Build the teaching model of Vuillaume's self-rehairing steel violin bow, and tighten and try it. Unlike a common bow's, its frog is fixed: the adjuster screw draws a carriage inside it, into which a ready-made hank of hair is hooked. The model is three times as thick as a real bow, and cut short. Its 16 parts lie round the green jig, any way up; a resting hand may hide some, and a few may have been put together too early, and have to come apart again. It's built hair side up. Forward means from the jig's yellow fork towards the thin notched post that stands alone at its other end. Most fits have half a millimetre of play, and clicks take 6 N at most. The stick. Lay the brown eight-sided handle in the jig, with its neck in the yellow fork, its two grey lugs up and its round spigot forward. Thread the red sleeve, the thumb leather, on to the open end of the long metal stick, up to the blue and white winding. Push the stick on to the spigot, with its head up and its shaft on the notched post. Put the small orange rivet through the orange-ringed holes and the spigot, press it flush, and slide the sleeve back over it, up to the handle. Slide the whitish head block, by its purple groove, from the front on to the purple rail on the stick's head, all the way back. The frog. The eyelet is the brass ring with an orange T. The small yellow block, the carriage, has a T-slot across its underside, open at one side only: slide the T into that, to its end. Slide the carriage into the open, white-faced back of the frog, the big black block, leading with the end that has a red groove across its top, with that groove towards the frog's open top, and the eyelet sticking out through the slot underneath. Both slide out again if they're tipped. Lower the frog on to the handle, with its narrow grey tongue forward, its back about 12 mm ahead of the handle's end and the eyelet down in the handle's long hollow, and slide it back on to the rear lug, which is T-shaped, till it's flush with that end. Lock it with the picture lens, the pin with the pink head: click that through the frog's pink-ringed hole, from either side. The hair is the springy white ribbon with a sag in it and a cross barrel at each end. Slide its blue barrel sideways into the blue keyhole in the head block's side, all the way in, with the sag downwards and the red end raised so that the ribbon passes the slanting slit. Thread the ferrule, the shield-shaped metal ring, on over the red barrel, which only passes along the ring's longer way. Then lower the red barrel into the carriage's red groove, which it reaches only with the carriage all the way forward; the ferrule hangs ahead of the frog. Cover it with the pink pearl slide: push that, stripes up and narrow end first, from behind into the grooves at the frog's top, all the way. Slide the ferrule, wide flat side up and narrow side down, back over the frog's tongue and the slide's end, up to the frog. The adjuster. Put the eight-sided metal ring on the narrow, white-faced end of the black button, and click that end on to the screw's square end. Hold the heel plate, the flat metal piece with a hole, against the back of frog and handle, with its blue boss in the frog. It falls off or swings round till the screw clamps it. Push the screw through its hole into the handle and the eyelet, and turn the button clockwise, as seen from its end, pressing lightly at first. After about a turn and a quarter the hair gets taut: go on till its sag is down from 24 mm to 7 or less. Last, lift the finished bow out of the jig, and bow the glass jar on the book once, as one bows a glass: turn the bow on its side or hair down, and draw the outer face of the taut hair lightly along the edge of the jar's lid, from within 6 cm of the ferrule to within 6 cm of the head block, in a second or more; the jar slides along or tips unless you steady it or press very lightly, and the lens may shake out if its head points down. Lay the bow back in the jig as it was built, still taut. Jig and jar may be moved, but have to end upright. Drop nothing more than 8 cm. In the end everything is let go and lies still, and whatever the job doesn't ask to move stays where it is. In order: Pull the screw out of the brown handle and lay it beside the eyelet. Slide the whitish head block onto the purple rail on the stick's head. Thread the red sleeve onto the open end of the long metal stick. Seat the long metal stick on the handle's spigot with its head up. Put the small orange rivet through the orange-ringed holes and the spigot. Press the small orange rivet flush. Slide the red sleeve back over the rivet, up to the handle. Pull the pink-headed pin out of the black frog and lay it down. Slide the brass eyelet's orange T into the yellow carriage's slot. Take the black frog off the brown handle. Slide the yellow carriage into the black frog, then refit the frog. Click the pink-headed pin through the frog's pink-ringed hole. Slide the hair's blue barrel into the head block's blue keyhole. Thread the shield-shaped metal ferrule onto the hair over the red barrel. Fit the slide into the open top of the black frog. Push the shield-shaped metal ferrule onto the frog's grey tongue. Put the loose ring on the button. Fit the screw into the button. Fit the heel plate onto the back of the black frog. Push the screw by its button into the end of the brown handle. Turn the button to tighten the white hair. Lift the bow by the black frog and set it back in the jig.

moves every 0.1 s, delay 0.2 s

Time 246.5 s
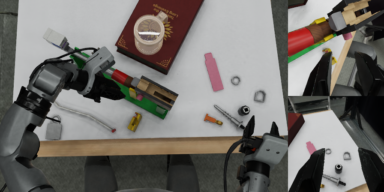C579 R568687272529533590595500470044e570655192 L487701290576564490543439434030e438660257

L505499497489484490500
L505500497489484490500
L506500497488483489500
L508500497489484489500
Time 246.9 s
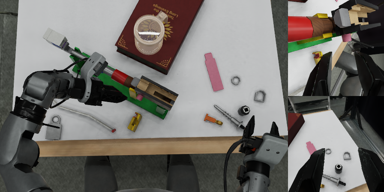C579 R568687272529533590595500470044e570655192 L488703289584554499548424456030e436666252

L509499497489485489500e497512487
L507497498493490492500e497507491
L505496499497495495500
L502498499
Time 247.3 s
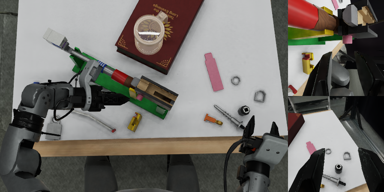C579 R568687272529533590595500470044e570655192 L490704288589545509546414476030e435670248

L502498499
L501499499
L501499499
L501499499
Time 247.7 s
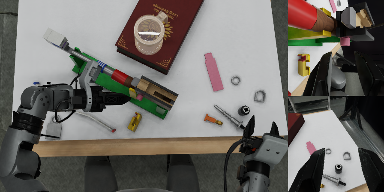C579 R568687272529533590595500470044e570655192 L490704288589544510545414477030e435671247

L501499499
L501499499
L501499499
hold
hold
L501499499
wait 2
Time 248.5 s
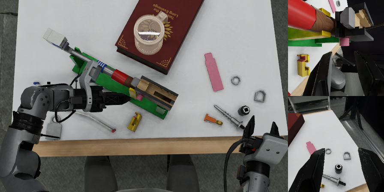C579 R568687272529533590595500470044e570655192 L490704288589544510545414477030e435671247

hold
L507503500
L512505501
L514505501500501501500
L511505501
L508505501
